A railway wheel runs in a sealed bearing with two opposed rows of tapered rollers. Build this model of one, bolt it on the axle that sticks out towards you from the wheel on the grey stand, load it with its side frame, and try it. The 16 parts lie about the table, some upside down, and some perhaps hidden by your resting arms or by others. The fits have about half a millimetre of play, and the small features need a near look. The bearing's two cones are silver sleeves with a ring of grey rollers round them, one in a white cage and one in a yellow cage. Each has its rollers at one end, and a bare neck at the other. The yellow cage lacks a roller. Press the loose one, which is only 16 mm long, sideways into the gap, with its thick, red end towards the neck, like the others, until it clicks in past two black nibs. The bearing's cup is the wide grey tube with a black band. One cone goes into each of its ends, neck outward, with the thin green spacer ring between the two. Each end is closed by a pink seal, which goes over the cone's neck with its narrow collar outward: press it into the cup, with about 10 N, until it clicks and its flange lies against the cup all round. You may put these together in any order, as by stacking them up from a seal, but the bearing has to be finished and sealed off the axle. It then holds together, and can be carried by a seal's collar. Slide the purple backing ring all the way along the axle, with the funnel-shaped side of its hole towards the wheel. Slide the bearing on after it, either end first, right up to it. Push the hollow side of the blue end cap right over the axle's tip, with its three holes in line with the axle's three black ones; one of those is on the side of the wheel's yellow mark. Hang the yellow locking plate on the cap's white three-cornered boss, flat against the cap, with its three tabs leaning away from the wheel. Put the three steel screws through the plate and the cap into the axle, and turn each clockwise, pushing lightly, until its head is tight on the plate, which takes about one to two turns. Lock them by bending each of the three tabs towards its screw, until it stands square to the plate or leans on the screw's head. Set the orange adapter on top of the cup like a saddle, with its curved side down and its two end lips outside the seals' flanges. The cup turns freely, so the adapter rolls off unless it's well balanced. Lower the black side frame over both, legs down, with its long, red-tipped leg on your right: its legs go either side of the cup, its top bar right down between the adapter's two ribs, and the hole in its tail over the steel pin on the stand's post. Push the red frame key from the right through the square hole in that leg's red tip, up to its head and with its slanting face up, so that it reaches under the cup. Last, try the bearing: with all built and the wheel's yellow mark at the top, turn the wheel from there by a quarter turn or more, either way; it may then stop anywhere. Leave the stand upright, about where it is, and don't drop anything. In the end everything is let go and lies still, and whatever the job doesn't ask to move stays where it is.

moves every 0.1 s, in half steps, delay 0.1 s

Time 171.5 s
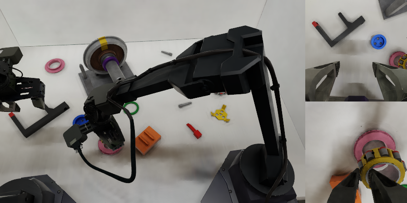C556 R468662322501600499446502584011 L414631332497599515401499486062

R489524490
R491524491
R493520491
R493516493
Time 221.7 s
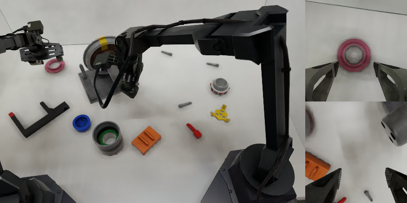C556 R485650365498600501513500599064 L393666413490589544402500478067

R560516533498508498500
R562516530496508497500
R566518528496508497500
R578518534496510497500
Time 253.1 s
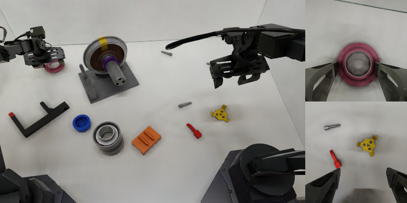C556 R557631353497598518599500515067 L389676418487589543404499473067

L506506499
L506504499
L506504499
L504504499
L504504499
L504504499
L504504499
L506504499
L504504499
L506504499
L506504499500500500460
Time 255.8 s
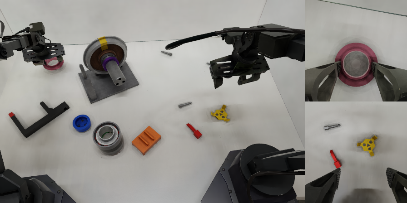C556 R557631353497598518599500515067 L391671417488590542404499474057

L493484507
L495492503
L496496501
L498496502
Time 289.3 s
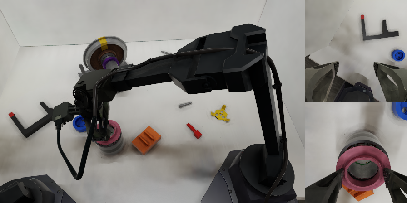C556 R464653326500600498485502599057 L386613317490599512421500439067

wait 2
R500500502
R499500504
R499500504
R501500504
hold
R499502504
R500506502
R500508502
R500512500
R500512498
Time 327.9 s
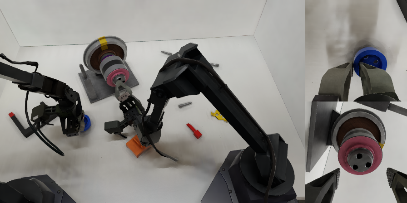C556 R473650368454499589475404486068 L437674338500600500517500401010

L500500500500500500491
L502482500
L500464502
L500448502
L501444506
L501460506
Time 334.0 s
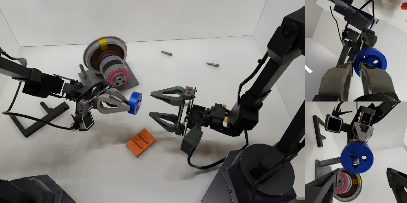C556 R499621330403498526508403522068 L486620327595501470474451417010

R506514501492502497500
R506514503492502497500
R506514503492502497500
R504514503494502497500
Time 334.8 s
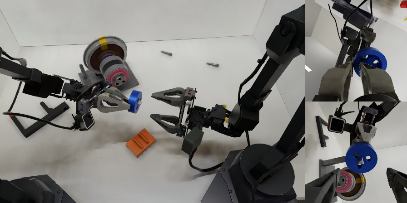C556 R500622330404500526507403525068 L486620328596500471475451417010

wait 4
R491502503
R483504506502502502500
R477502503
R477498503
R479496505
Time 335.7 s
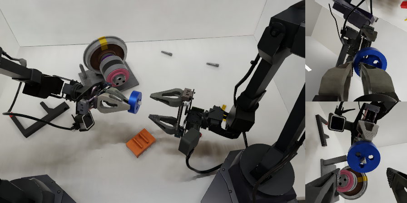C556 R498624330404501528507404527068 L486620328596500471475450417010

R479496507
R475494506
R475494506
R481494503
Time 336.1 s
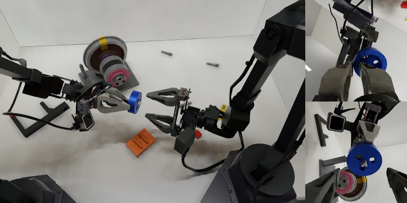C556 R496624331404501528507404526068 L486620328596500471475450417010

R488494502
R490494502
R491494503
R492494501
R492494501
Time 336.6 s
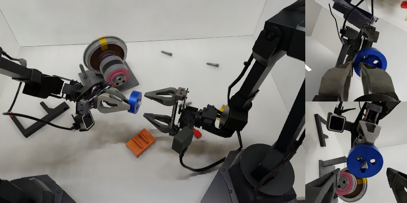C556 R495624331404501528507404526068 L486620328596500471475450417010

R492496501
R496498501
hold
hold
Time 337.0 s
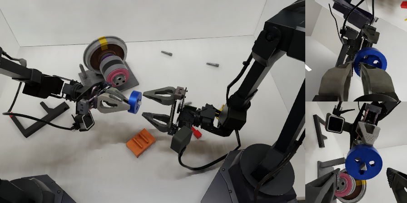C556 R494623331404500528507403525068 L486620328596500471475450417010

R496498499
R494500501
R489500504
R485500506
R487502504
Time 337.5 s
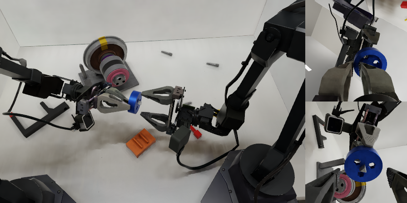C556 R492623332404499527508403524068 L486620328596500471475450417010

R488502502
R487500504
R487500506
R491502505
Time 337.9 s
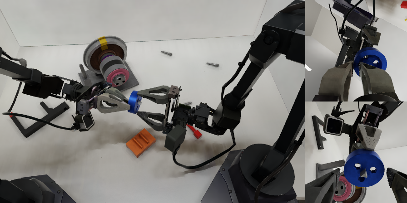C556 R490623332404500527507403525068 L486620328596500471475450417010

R493502505
R495500503
hold
hold
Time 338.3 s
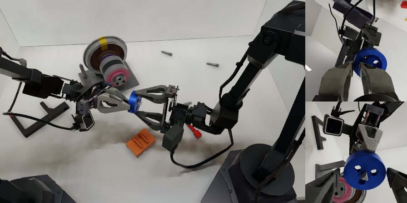C556 R489623332404500527507403525068 L486620328596500471475450417010

hold
R500500502500500500460
R500500502500500500460
R502500502500502500460
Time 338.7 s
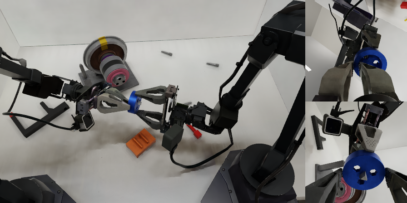C556 R489623333404499527508403524062 L486620328596500471475450417010

R502502502500502500460
R502502500500500500460
hold
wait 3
L500498502500500500514
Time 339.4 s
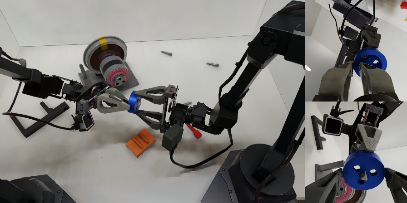C556 R489623333404499527508403525062 L486620328596500471475450417010

L500500500500502498513
L500500500500500500510
hold
hold
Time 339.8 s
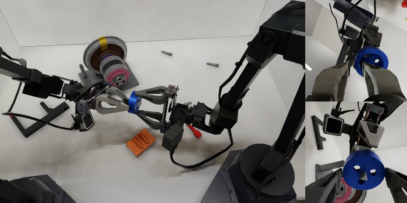C556 R489623333404499527508403525062 L486619327596499471475451417021

hold
L487502504
L474502508
L464500511
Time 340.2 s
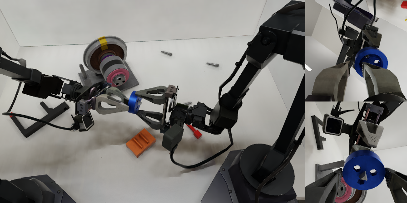C556 R489623333404499527508403525062 L485620327596500471475450417021

L461500514
L466500513
L472500512
L478500511
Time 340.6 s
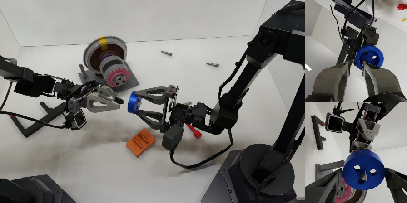C556 R489623333404499527508403525062 L480620329596500472475450417021

L482500509
L482498509
L483500507
L482500509
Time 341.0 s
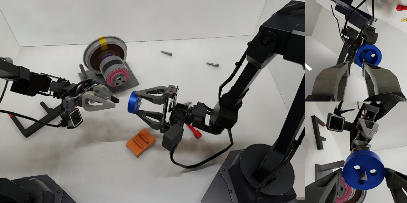C556 R489623333404499527508403525062 L477620330596500471475450417021

L485500508
L489500506
L495500505
L497500506
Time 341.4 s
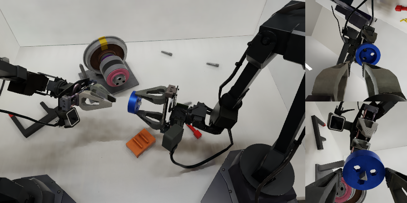C556 R489623333404499527508403525062 L475620330596500471475450417021

L497500504
hold
hold
hold
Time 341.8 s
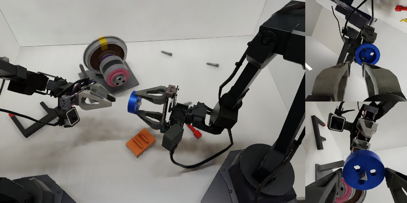C556 R489623333404499527508403525062 L475620331596500471475450417021

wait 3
R495502509500504500490 L498502498504502501500
R491504521500508500490 L497504493508504503500
R481508546500518498490 L492510489519506509500
R474514563500526498490 L489516482526508514500
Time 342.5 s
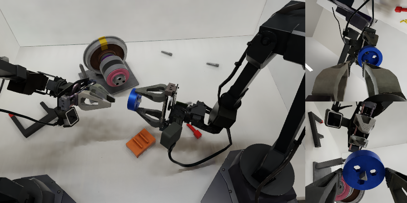C556 R488623336405499531509403524062 L474621330595502470474452416021

R470520574500532498490 L485518478533512519500
R468520576498536500490 L481518477535512520500
R475516557498528500490 L487512480528510514500
R475522555496528501490 L483516479528510514500
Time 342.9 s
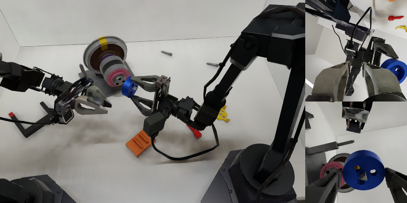C556 R484625349414499551514403521062 L471624327592519465473466410021

R476530565494534501490 L479520477532514517500
R481524548496526501490 L485514481524510514500
R482536542496526501490 L482514483524510514500
R483548546496530501490 L476518482530514517500
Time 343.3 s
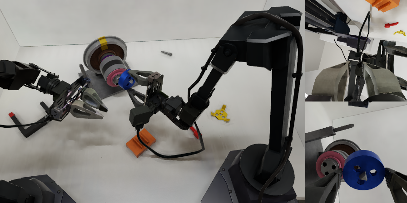C556 R481629358423500564517404520062 L468627325588530463469476408021

R484542536498524502490 L480514485524510514500
R488548528498524502490 L480514487525510512500
R492560529498528502490 L476516486528514514500
R492556523498526500490 L477514488525512512500
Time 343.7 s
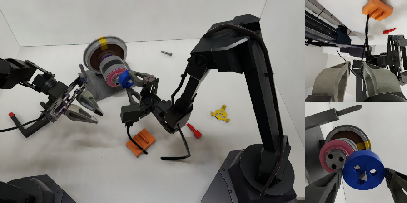C556 R480638365435501576521404519062 L464629323582543462464487407021

R497562518500526500490 L473516490528514514500
R502564516502528500490 L466520487532518517500
R500554510502522500490 L459520490537520520500
R499538504502516500490 L457522493537522522500
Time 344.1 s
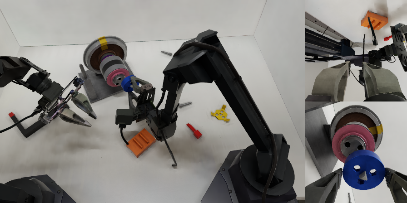C556 R481649369449502586523404515062 L459632322574556464456500410021

R500518502500508500490 L456520495537522522500
R494506497 L454518497537524522500
R492500497 L452516499535524522500
R492500497 L451514501535524522500
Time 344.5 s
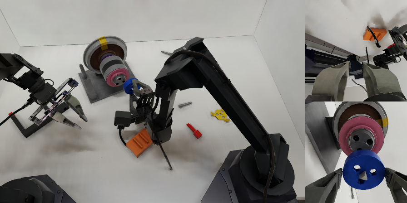C556 R482653369454502589523404514062 L451635322561572469444512418021

R492500497 L449512502535526524500
R492500497 L449510504535526524500
R493500495 L448508506533528523500
R494500497 L446506508533528523500
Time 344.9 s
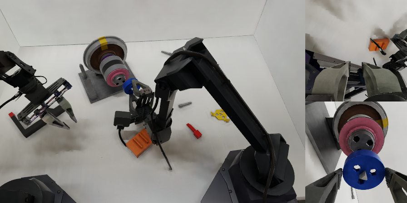C556 R482653369454502589523404514062 L443637322547585476430519431021

R496500497 L446504512533528523500
L446500512533528525500
L445498514531528525500
L445494516530530527500
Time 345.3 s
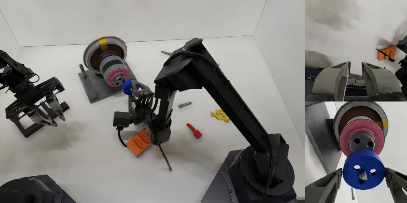C556 R481653369454502589523404514062 L434637325532594487418520447021

L445492518528530527500
L447490516528530527500
L449488517526528526500
L455486515523526524500
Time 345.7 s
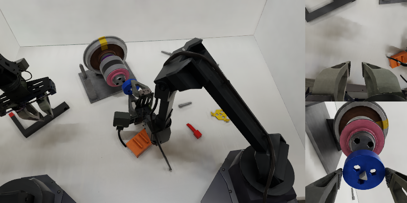C556 R481653369454502589523404514062 L424635328516599499408515464021

L463488515519522521500
L470492510514518516500
L476492509512516514500
L478494509510514512500
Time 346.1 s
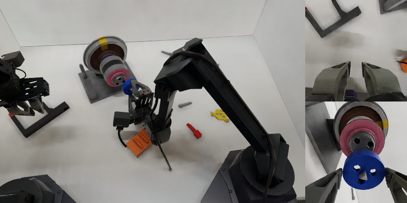C556 R481653369454502589523404514062 L419633330506600508403507476021

L483494507508512511500
L483496507508510511500
L485494506509512509500
L487496506509512509500
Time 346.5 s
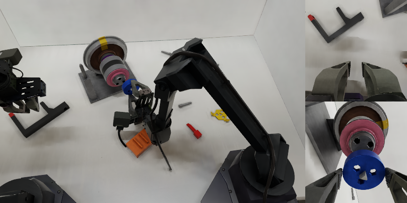C556 R481653369454502589523404514062 L416631331501599513402503481021

L489498504505510507500
L493500505503506505500
L495500503501504504500
hold
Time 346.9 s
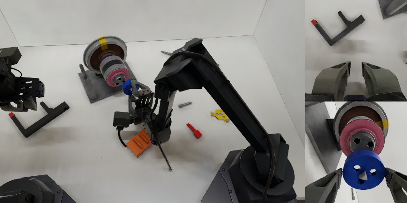C556 R481653369454502589523404514062 L414631331498599515401501484021

L497502504
L499500504
hold
hold
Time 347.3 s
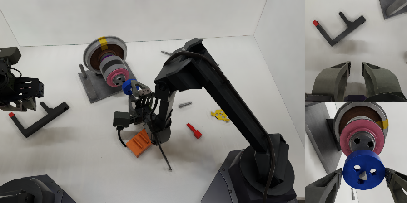C556 R481653369454501589523404514062 L414631331497599515401500485021

hold
hold
hold
R488496500
R476494498499500504490
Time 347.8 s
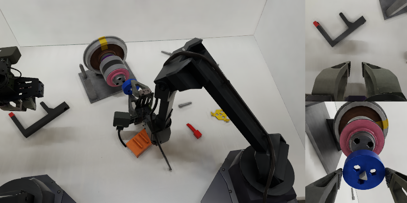C556 R481653369454501589523404514062 L414631332497599515401499485021

R474494496
R475494494
R476496496
R476494496
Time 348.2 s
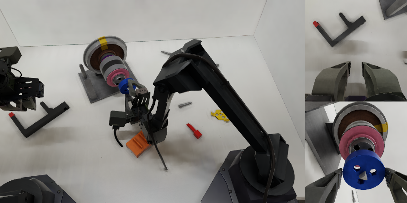C556 R478652369454501589525404514062 L414631332497599515401499485021

R478494499500500502490
R478494499
R480494501
R485498504
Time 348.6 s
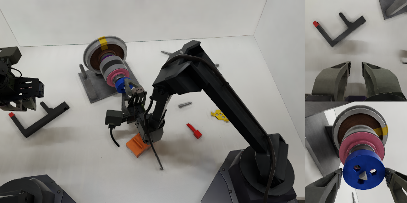C556 R475651370455500589526404513062 L414631332497599515401499485021

R490500502
R494500501
R496500501
hold
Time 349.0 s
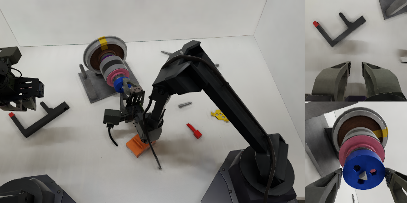C556 R474651370454500589526404514062 L414631332497599515401499485021

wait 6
R500500500
R498498502
R495498509
R492498515
R496500516
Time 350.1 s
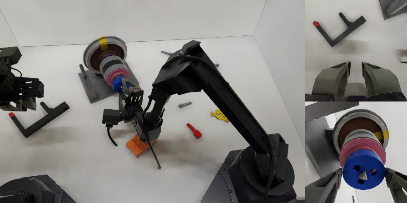C556 R472651370454500589525404514062 L414631332497599515401499485021

R496500516
R494500515
R494500515
R495500509
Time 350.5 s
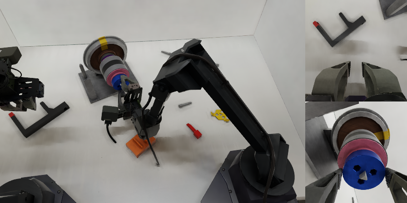C556 R471651373454500589526404514062 L414631332497599515401499485021

R495500507
R493498507
R497500506
R495498503
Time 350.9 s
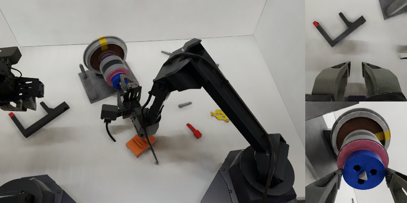C556 R471651374454500589525404514062 L414631332497599515401499485021

R495498503
R497500506
R495500503
R495498503
R495498503
R495500503
R495498503
R495498503
R495498503
R495500503
R495500503
R495498503
R497500506
R497498506
R497498506
R495500503
R495500503500498502514
R497498506502500502507
R497498504500500502506
R500500502
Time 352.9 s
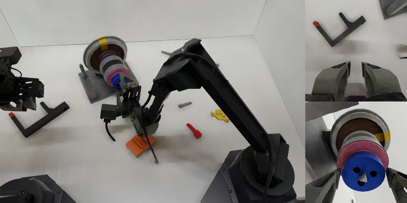C556 R470651375454500589526404513067 L414631332497599515401499485021

hold
hold
R511500483
R516500472
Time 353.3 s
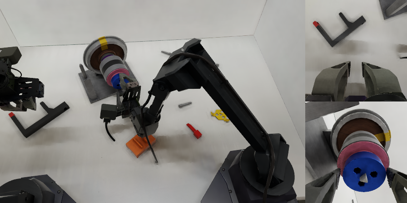C556 R471651375454500589526404514067 L414631332497599515401499485021

R518502462
R511500465
R509498469
R510496475
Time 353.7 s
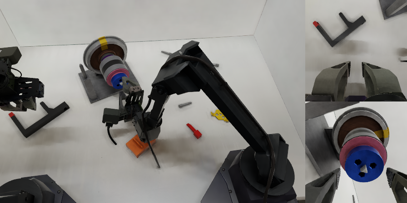C556 R473652370455500589526404513067 L414631332497599515401499485021

R510496475
R508494475
R508492477
R508492477
